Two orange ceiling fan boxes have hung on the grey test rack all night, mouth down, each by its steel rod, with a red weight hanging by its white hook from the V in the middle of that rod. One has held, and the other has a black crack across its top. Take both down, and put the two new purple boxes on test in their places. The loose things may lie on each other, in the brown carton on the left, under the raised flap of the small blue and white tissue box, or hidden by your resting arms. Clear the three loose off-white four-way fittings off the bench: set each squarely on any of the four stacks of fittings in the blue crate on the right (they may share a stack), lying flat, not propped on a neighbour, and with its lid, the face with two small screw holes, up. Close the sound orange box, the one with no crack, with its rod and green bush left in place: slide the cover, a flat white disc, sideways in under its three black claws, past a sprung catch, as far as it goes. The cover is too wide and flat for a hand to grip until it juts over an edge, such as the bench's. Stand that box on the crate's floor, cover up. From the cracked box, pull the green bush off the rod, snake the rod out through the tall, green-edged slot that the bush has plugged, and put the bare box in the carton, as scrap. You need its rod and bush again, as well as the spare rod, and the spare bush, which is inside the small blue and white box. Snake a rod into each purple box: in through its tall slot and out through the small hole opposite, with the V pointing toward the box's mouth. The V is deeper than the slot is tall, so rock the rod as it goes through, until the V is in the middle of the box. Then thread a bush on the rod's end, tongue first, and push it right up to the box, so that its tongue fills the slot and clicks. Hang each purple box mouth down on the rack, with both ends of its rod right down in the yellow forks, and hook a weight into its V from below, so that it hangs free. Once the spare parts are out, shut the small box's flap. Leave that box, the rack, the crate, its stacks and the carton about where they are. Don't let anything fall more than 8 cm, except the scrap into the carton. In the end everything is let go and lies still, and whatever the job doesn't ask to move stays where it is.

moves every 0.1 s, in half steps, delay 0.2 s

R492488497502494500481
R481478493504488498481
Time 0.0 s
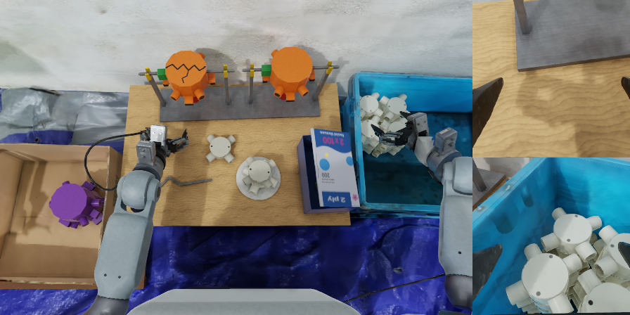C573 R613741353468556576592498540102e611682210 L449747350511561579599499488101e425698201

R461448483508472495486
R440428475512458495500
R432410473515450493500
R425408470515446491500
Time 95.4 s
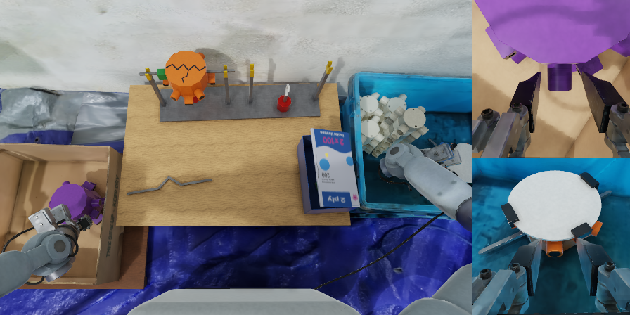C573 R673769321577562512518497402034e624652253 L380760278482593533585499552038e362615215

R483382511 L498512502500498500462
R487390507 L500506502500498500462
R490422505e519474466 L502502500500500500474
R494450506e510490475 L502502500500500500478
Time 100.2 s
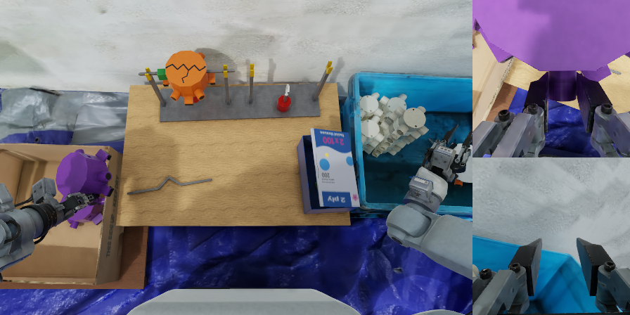C573 R645701330554492584567443452034e639631229 L413708288527587541580456541023e371593184

R394474504512448425500 L584478521507508465490
R394474508514452427500 L584478521505508465490
R389476511518452428500 L586478523505508465490e484514545
R387476513521452430500 L584478523507508467490e482516552
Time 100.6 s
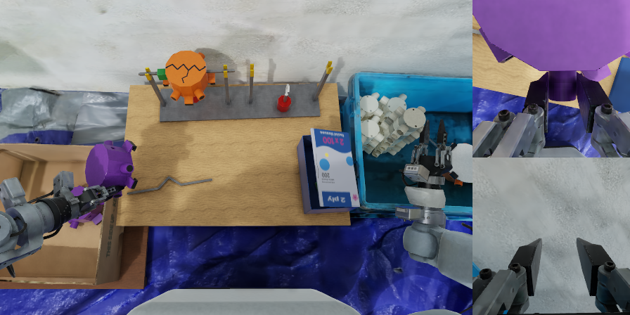C573 R621692331503468595542414470034e639634227 L430703292550576542569436534023e368596188

R377480516525454432500e498506504 L584480521505508467490
R371480516527454434500e498506504 L584480519505508465490
R375484516527456440500 L584480519505508465490
R379482518528458446500 L584480521505508465490
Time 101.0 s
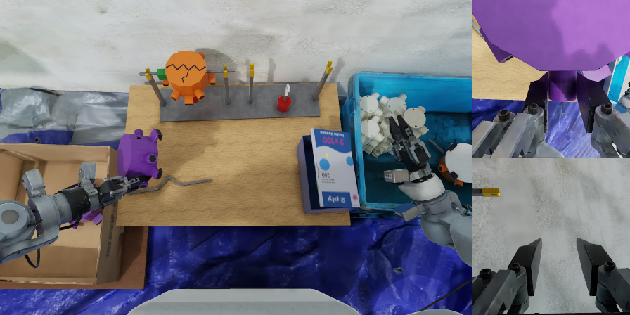C573 R593688333451466581506407465034e639634228 L448697297569559542553419526023e365601198

R383484519526462452500 L584478521505508465490
R385486519525464456500 L584480521505508465490
R383488515523464460500 L584480521505508465490
R375486514525464462500e487512537 L584480521505508465490
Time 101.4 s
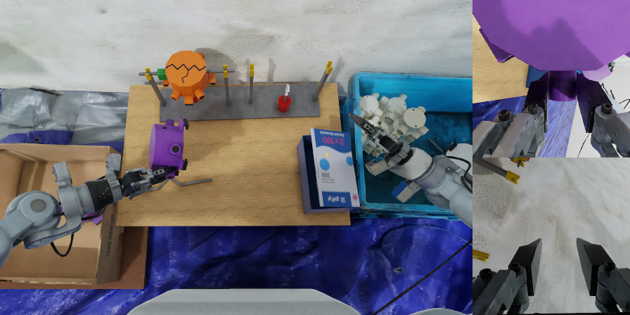C573 R567687334419481555484417447034e638634233 L465691301584538539533408519023e362610210

R371488512525462460500e484514545 L584482521505506465490
R371486514525462462500 L584482521505506465490
R379486514523464464500 L584482519505508465490
R387488513521466466500 L582480522505508467490
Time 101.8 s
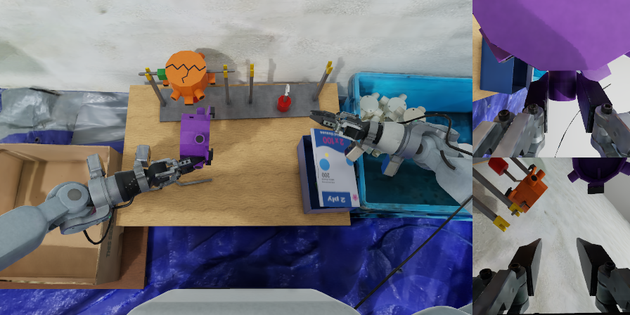C573 R542688335404502529478433429034e635635241 L483686305593514535510401513023e363623225

R420490508514476477500 L576484520506508469490e535588557
R446490506509486487500 L572484518506506471490e540588549
R478500502504494494500 L547488516504504478490
R490498501 L529494510503502486490
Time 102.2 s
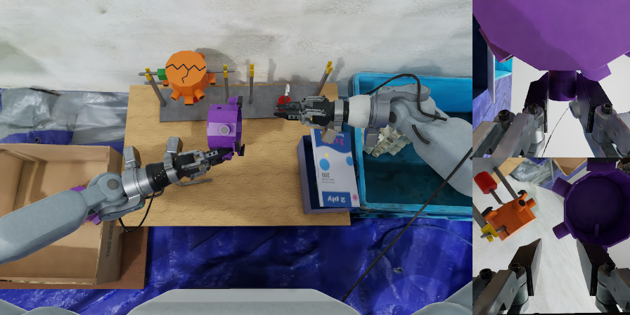C573 R522686337402519510481447417034e631635253 L499681309595491530487401509023e368638239

L511500507
L504500502
hold
hold
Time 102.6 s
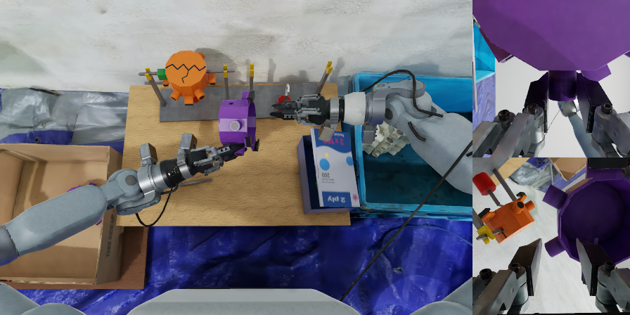C573 R520686337403520509482448417034e630635254 L504680311594482528479403508023e372646244

hold
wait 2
R492502501
R484502501
R464506501
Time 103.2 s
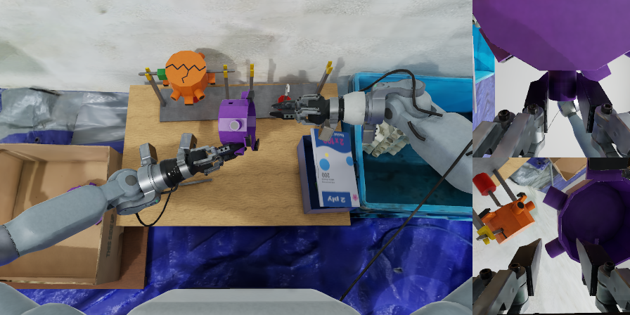C573 R520686337403521509482448417034e630635255 L504680311594482528479403508023e372646244

R450508500500502500500
R446508496
R450508496
R456506500
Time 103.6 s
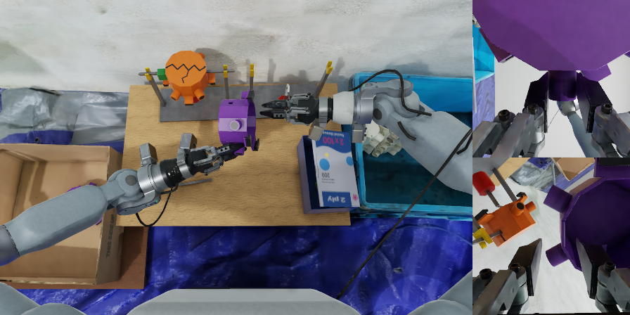C573 R513688338403521510480448417034e628637257 L504680311594482528479403508023e372646244

R460506499
R472504500
R478504500
R488502499500500500466
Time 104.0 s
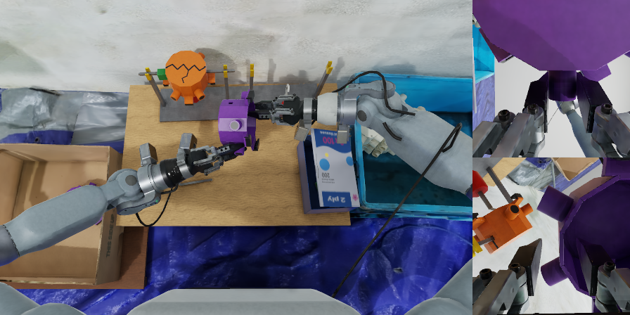C573 R506689338403521510480448417034e626638260 L504680311594482528479403508023e372646244

R496500498500500500466
R500500500500502500477
hold
hold
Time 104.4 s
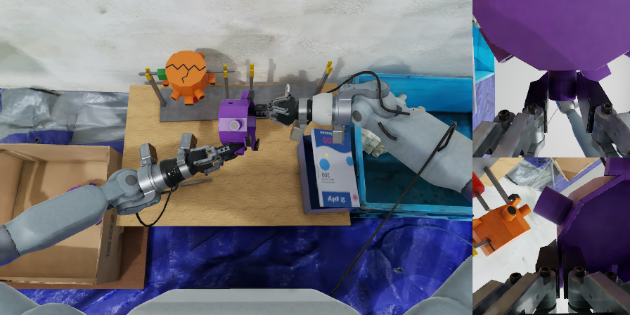C573 R503690338403521510480448417004e625639261 L504680311594482528479403508023e372646244

hold
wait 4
L500500500500500500516
L500500500500500500516
L500500500500500500514
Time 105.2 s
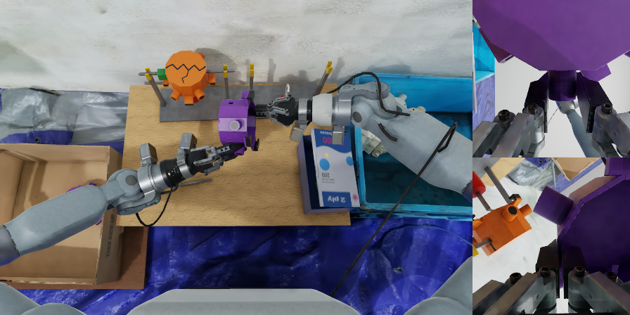C573 R503690338403521510480448417004e625639261 L504680311594482528479403508023e372646244

L502502498500500502505
hold
hold
hold
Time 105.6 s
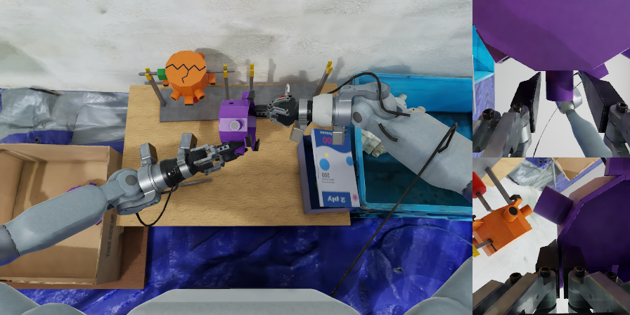C573 R503690338403522510480448417004e625639261 L504680311594482528479403508037e372646244

L486504495
L471506492
L449512486
L434518481
L441520485
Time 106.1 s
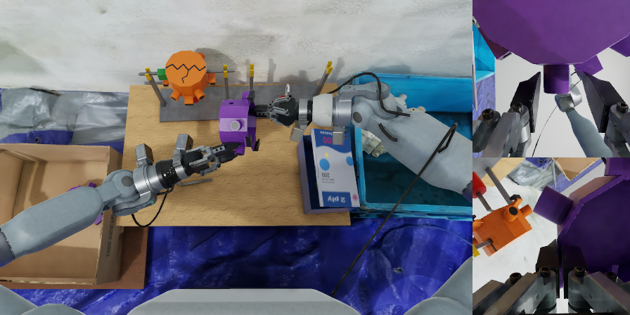C573 R503690338403522510480448417004e625639261 L501680310594482528479403507038e371644242

L455516490
R508502497498502494497 L477508494
R516506497493506489497 L490508499
R539514491484516475497 L498504498
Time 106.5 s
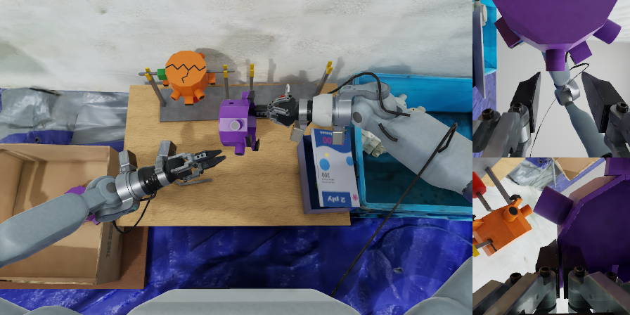C573 R503690338403522511479448417004e625639260 L491682307594482528479402507038e368641237

R555522486477524464497 L498504498
R557526479472526456497 L498504500
R548532476470528452497 L498504500
R532540475470528450497
